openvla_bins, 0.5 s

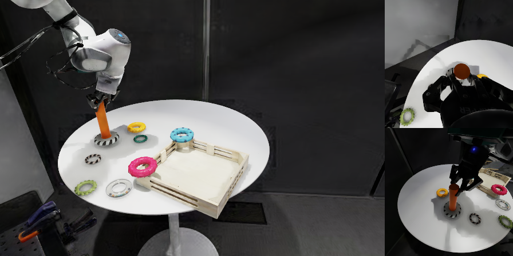R -379 -85 922, -46 58 68, 57 -39 72, 39. Camera 528, -1 -88 -48

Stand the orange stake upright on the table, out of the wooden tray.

128 128 128 128 129 127 227
